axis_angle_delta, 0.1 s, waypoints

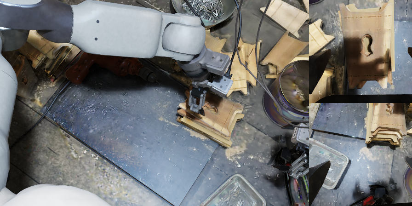R 441 -140 242, -14 52 -84, 97 26 0, 100. L 479 62 170, 4 -37 -93, -99 -10 0, 101. Camera 114 5 1186, 25 17 -95, 57 -82 0

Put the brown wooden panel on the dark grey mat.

right position: -0.1 0.0 0.0; gripper: 10.1
left position: 0.0 0.0 -3.5; rotation: -0.70 0.34 0.63 0.1; gripper: 10.1
